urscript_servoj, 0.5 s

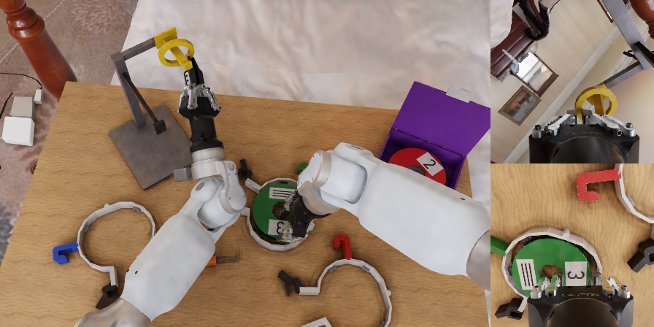R joints 42 64 -100 81 -121 22 42, 522 -55 116, 0 31 -95, -100 -5 -2, 43. L joints 26 -87 -1 -59 -153 -15 47, 777 174 313, 87 33 37, -49 61 62, 10. Camera 154 -41 1076, 47 8 -88, 16 -99 0
servoj([0.7297, 1.1140, -1.7385, 1.4091, -2.1137, 0.3889, 0.7353]) # right
rq_move(147) # right
servoj([0.4542, -1.5242, -0.0105, -1.0238, -2.6786, -0.2575, 0.8220]) # left
rq_move(230) # left

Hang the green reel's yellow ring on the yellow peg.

servoj([0.7289, 1.1152, -1.7385, 1.4081, -2.1137, 0.3877, 0.7363]) # right
rq_move(255) # right
servoj([0.4510, -1.5277, -0.0116, -0.9788, -2.6799, -0.2235, 0.8393]) # left
rq_move(255) # left
